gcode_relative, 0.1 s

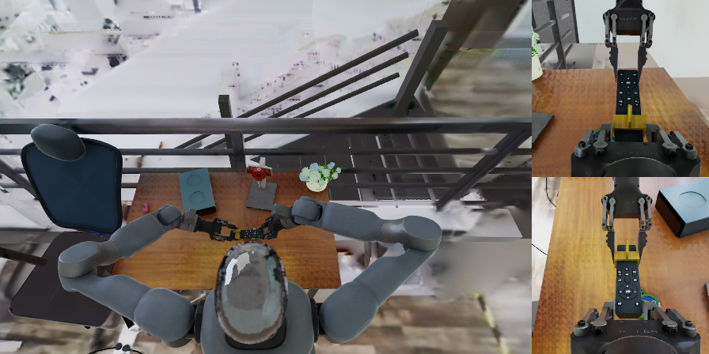R 365 4 138, 5 57 -82, 100 -9 0, 37. L 374 99 108, -8 -89 -45, -100 9 0, 44. Camera -94 -32 1268, 55 1 -84, -1 -100 -1

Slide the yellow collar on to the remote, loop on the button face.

T1 G91 G1 X-0.4 Y0.6 Z0.5 A0.0 B0.0 C0.0 S0.0
T2 G91 G1 X-0.2 Y-0.8 Z0.1 A0.0 B0.0 C0.0 S0.0
